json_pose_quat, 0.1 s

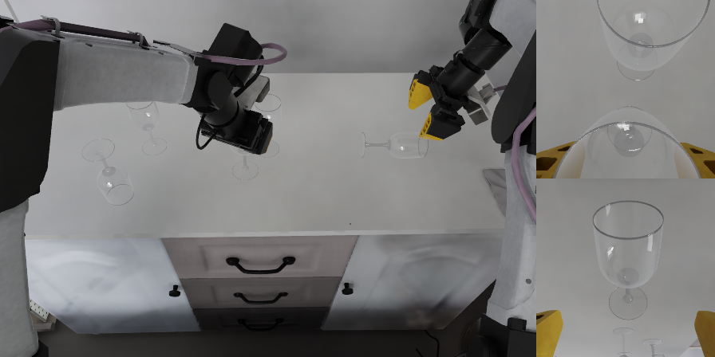R 474 -320 103, 0 37 -93, -100 4 2, 83. L 418 27 109, 44 -21 -87, -43 -91 0, 57. Camera -80 -5 602, 63 -2 -78, -2 -100 1
{"right": {"position": [0.474, -0.320, 0.103], "rotation": [0.127, -0.680, 0.709, 0.135], "gripper": 0.083}, "left": {"position": [0.418, 0.027, 0.109], "rotation": [0.054, 0.944, -0.211, 0.246], "gripper": 0.057}}

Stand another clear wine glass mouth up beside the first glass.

{"right": {"position": [0.473, -0.318, 0.101], "rotation": [0.128, -0.680, 0.709, 0.137], "gripper": 0.084}, "left": {"position": [0.418, 0.026, 0.108], "gripper": 0.052}}
